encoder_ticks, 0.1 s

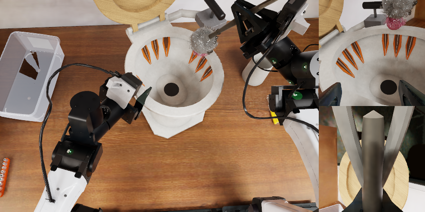R joints 1 78 65 42 -42 20, 399 -130 486, 65 68 35, 73 -68 -2, 11. L joints -18 58 47 -3 19 13, 331 85 300, 76 -60 -26, -64 -76 -12, 60. Camera 21 54 901, 38 -3 -92, -5 -100 1
2060,2941,2782,2530,1570,2281,11,1844,2706,2581,2018,2269,2195,60

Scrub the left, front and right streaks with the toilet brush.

2109,3052,2803,2566,1381,2281,0,1801,2848,2752,2021,2374,2247,52
